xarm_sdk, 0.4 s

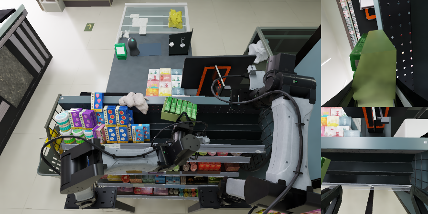R 280 -328 296, 45 1 -89, 0 -100 -2, 98. L 271 -112 198, 97 -18 -18, -15 17 -98, 45. Camera -80 -27 825, 54 1 -84, -1 -100 -2
right.set_servo_cartesian([279.9, -327.6, 296.0, -178.9, -26.8, -0.7])
right.set_gripper_position(850)
left.set_servo_cartesian([271.2, -111.8, 197.7, -100.2, 7.7, -101.7])
left.set_gripper_position(390)

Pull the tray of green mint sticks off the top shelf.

left.set_servo_cartesian([310.3, -119.1, 209.6, -92.9, 7.1, -110.7])
left.set_gripper_position(349)
